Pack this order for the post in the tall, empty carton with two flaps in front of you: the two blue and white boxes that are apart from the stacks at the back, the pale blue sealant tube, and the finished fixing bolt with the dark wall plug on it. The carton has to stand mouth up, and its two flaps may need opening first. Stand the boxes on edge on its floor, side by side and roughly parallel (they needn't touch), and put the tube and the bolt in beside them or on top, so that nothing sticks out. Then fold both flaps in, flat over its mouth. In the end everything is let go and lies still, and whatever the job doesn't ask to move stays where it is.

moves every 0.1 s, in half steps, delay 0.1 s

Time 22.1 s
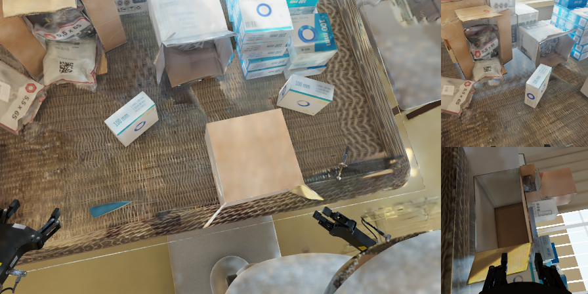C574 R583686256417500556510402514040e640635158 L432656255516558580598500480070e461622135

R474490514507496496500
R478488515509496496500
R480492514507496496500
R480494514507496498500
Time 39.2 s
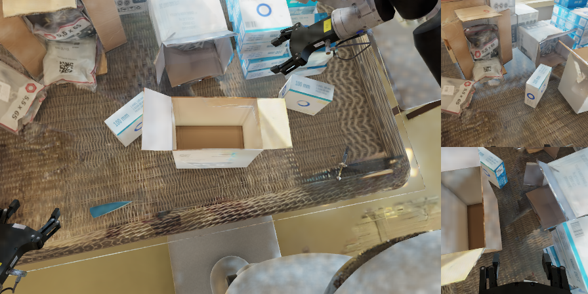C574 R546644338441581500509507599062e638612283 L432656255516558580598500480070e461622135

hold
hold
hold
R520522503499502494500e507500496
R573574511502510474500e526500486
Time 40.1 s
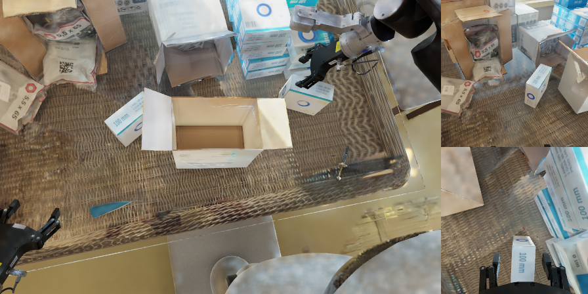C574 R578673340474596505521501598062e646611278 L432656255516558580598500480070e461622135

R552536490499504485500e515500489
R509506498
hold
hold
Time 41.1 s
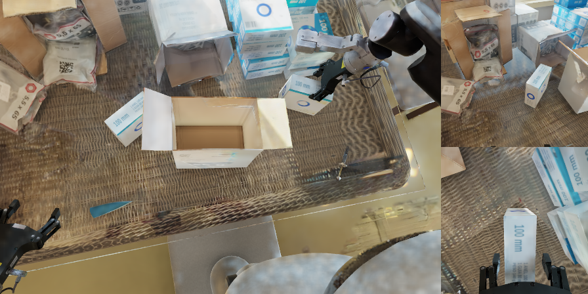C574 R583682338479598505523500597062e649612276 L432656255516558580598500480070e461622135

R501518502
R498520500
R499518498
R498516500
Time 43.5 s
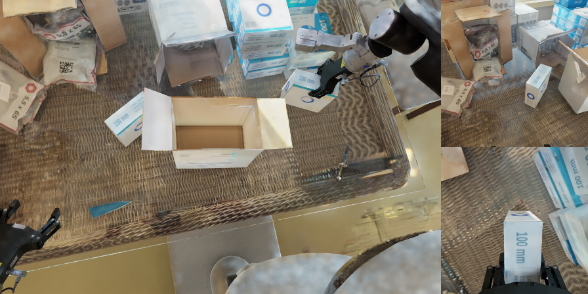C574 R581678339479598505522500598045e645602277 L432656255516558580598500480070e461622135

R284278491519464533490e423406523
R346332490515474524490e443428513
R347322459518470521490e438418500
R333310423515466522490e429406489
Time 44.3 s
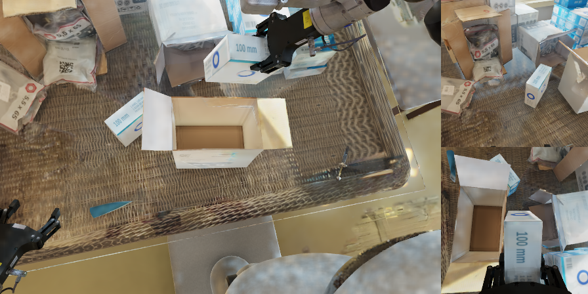C574 R529623325452587507489486598045e625578277 L432656255516558580598500480070e461622135

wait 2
R487502487497500497490e486490499
R457516447489500485490e449464492
R434534406485502470490e405434477
R437544392487506460490e382422461
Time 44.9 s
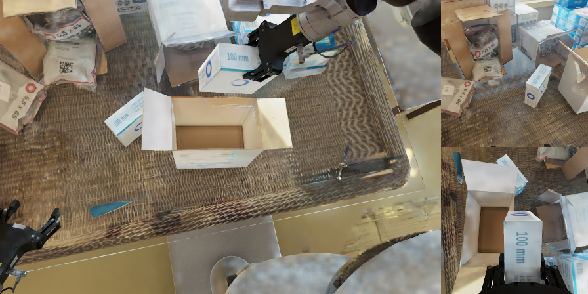C574 R522627314460592500490496599045e617573275 L432656255516558580598500480070e461622135

R461544413493510459490e390432451
R482530446499508471490e423456459
R496512483503504486490e466480479
hold
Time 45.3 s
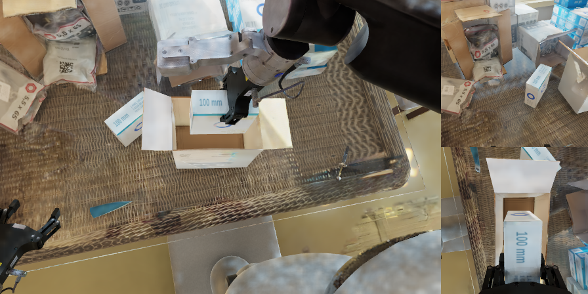C574 R517633302479598499494500600045e602563269 L432656255516558580598500480070e461622135

hold
hold
hold
R498514500
R496524499502500500490
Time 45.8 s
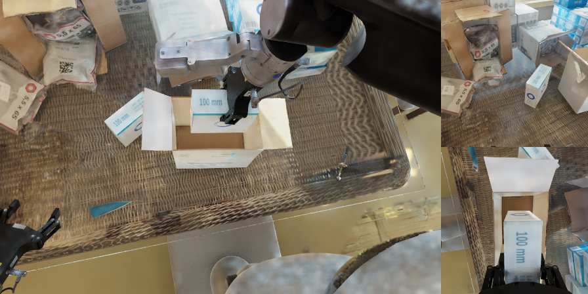C574 R517633303479598500495499600045e601563269 L432656255516558580598500480070e461622135

R495532497
R495532497502500500490e491496496
R497522497e487488487
R500520502
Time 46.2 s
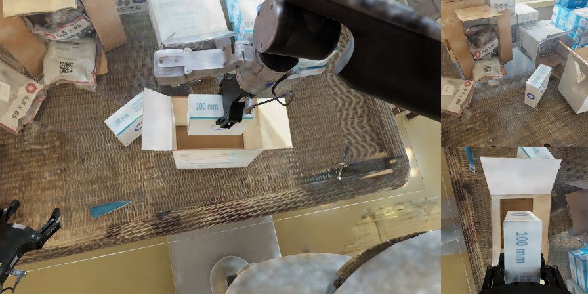C574 R516639302479598501496498600045e601564270 L432656255516558580598500480070e461622135

R495524503504500499490
R496532499
R495532495
R495522497500498500490e489494493
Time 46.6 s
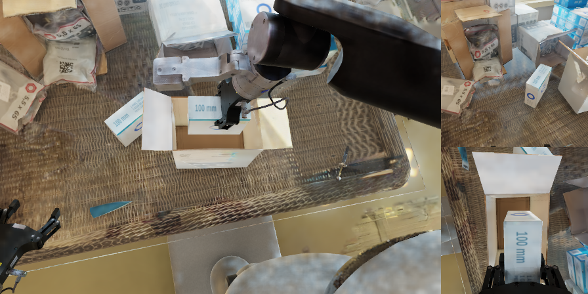C574 R515644303479598504496496600045e599564269 L432656255516558580598500480070e461622135

R495522497e488492491
R497524503506500499490
R496530501
R495532497502498500490
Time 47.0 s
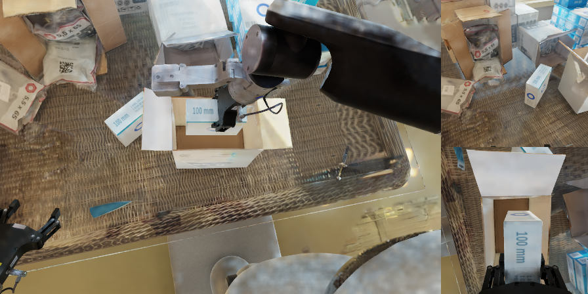C574 R514648304479598506496493600045e598564269 L432656255516558580598500480070e461622135

R495522497
R495522495502498500490
R493526496
R493532494502500500490e489504503
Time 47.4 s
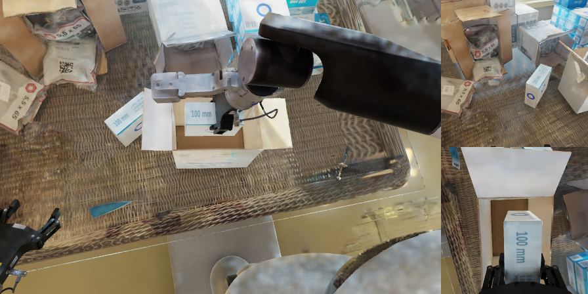C574 R514653304479597508496491600045e597565270 L432656255516558580598500480070e461622135

R491532496504500501490e487504501
R498522500
R497520497504498499490
R494528499506500499490
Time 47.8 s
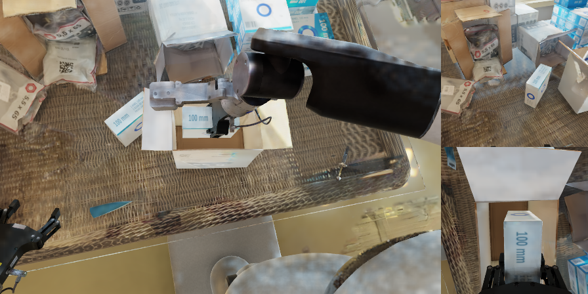C574 R512657304478597511496488599045e596566271 L432656255516558580598500480070e461622135

R491534494506500499490
R491532494506498499490
R494522492
R493522494502498500490
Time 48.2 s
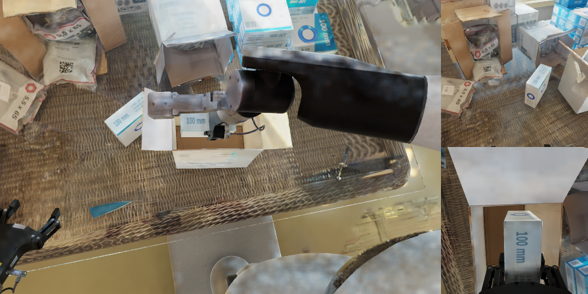C574 R511663304479596516496483598045e594568272 L432656255516558580598500480070e461622135

R492526498504500501490
R493532494504500501490e498522518
R493534494506498501490e498524518
R494524492
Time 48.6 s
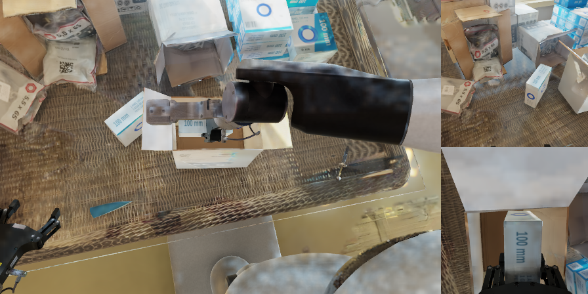C574 R510668304478596520496478598045e593570274 L432656255516558580598500480070e461622135

R495522495
R494526499
R498532500500500500490
R498534501
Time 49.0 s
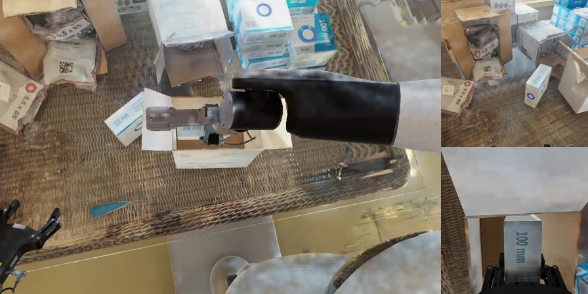C574 R509672304478595521496478597045e593573276 L432656255516558580598500480070e461622135

R498522500e502526519
R498524500e504528519
R496526501
R498530501
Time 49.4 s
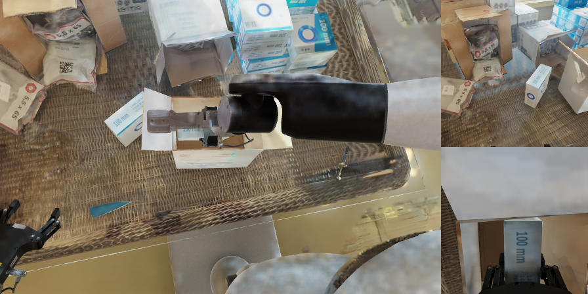C574 R509677304478595520496478598045e593577278 L432656255516558580598500480070e461622135

R499532504
R500522502
R500522502e503528515
R497526503e504532517
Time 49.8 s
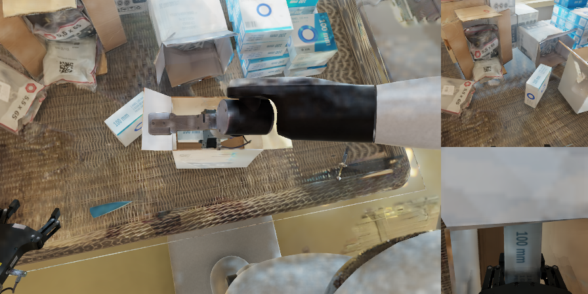C574 R509682305478595521495477597045e592580280 L432656255516558580598500480070e461622135

R498522500
R498516500
R497514503
R498512501
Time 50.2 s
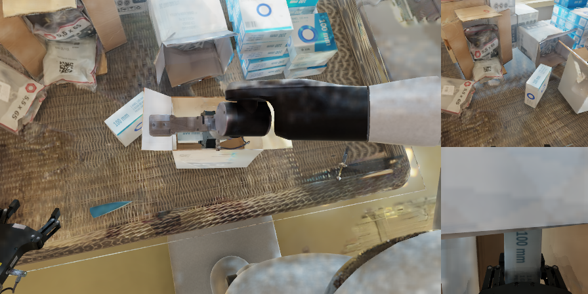C574 R509686305478595520496478598045e592583282 L432656255516558580598500480070e461622135

R498506501
R498502501502500500514
R498502500502500500510
R499502496500500500506
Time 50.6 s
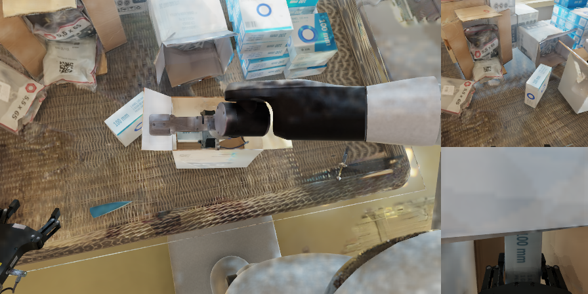C574 R509686306478595522496477597054e592584282 L432656255516558580598500480070e461622135

R499502496
R499502496e505510505
Re505510505
R500490498
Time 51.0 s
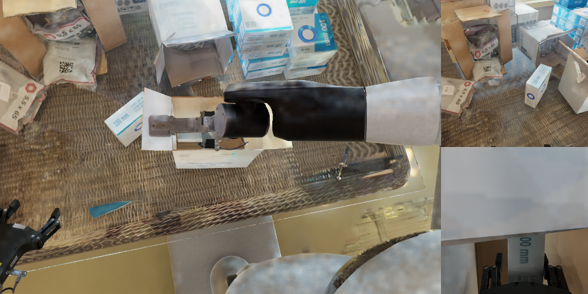C574 R509686305478595521496478597054e592584282 L432656255516558580598500480070e461622135

R502476499
R500466498
R500466500
R500468498498500500500
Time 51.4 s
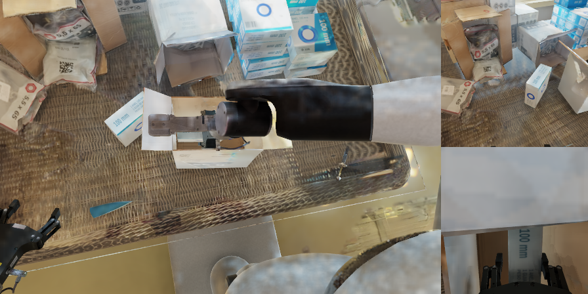C574 R509681304478596520496478598054e594582281 L432656255516558580598500480070e461622135

R500468498496500499500
R500466502496500501500
R499466504496500501500
R501466504496500501500
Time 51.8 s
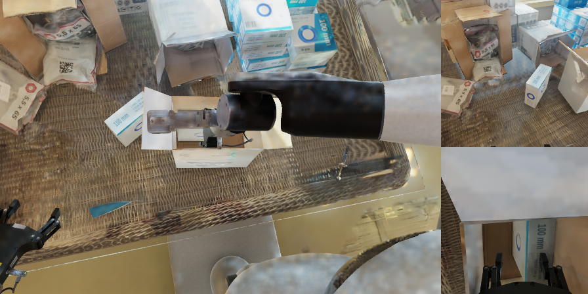C574 R510676303479596516495483598054e595579280 L432656255516558580598500480070e461622135

R501466504494500501500
R503464505494502501500
R501466504494502501500e499478485
R501466502494500501500e495476485
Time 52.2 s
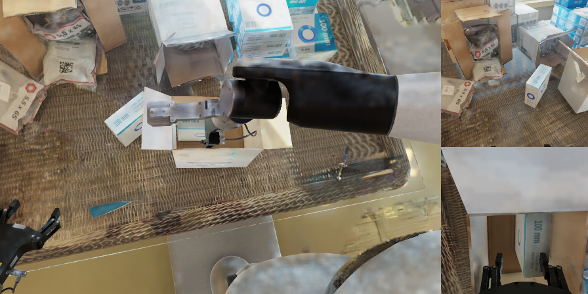C574 R510670302478597509495489599054e595576279 L432656255516558580598500480070e461622135

R503468505494500499500
R503468505494502499500
R503470505494502499500
R503470505494500499500
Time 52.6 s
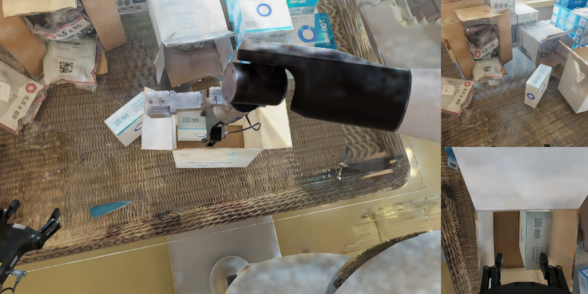C574 R510664302479598503495495600054e595573276 L432656255516558580598500480070e461622135

R503468503494500499500
R503468503494502501500
R503470505494502501500
R502482507e495486488
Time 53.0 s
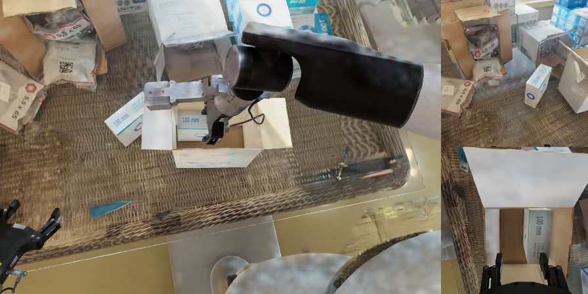C574 R510658301479598498495501600054e595571275 L432656255516558580598500480070e461622135

R502492507e494490490
R501498504
hold
hold
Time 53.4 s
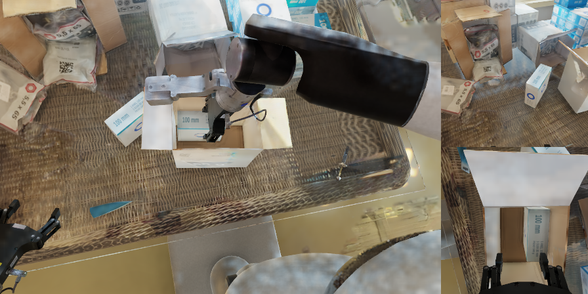C574 R511658302479598499495500600054e595570274 L432656255516558580598500480070e461622135

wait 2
R505496503e506498499
R513488505501494502500e522496501
R527476508504486507500e547492501
R539464507505480512500e570490498
R556456507505474514500e588490494
